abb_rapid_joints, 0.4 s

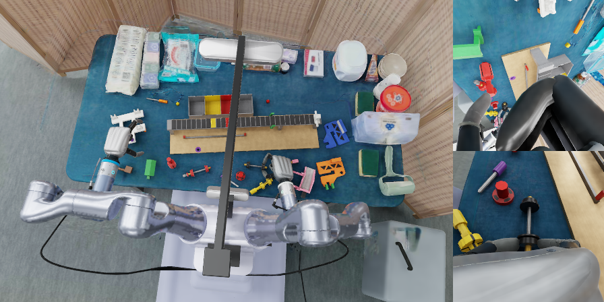R joints 9 -105 0 -99 -70 72 -34, 262 -135 16, 9 71 -70, 99 -2 10, 25, tips -11 99 117, -23 128 134, -28 81 85, -45 82 78, -63 85 73. L joints -2 -61 2 -107 90 86 6, 288 341 180, 36 -57 -74, 92 11 37, 103, tips 0 65 143, 9 159 147, 16 84 79, 34 89 74, 51 87 66. Camera -70 -10 1304, 29 3 -96, 9 -100 0
T_ROB_R: MoveAbsJ [8.8,-104.9,-0.2,-99.2,-69.7,72.3,-33.7], vmax, fine, tool0;
T_ROB_R: g_MoveTo 25.1;
T_ROB_R: Set_thumb [-11.3,99.5,117.5];
T_ROB_R: Set_index [-23.4,127.8,133.8];
T_ROB_R: Set_middle [-28.1,81.5,85.1];
T_ROB_R: Set_ring [-45.1,82.5,77.7];
T_ROB_R: Set_little [-63.1,85.3,72.6];
T_ROB_L: MoveAbsJ [-2.0,-60.7,2.3,-107.3,89.8,85.7,5.9], vmax, fine, tool0;
T_ROB_L: g_MoveTo 103.0;
T_ROB_L: Set_thumb [0.4,65.5,143.5];
T_ROB_L: Set_index [9.0,159.3,146.6];
T_ROB_L: Set_middle [16.2,84.0,79.2];
T_ROB_L: Set_ring [34.1,89.5,73.7];
T_ROB_L: Set_little [51.4,87.5,66.3];

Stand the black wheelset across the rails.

T_ROB_R: MoveAbsJ [9.8,-101.0,0.1,-107.1,-68.9,72.6,-37.9], vmax, fine, tool0;
T_ROB_R: g_MoveTo 0.0;
T_ROB_L: MoveAbsJ [-1.8,-63.9,3.1,-103.5,96.1,88.0,9.7], vmax, fine, tool0;
T_ROB_L: g_MoveTo 58.8;
T_ROB_L: Set_thumb [-1.7,81.9,133.2];
T_ROB_L: Set_index [12.9,137.9,149.3];
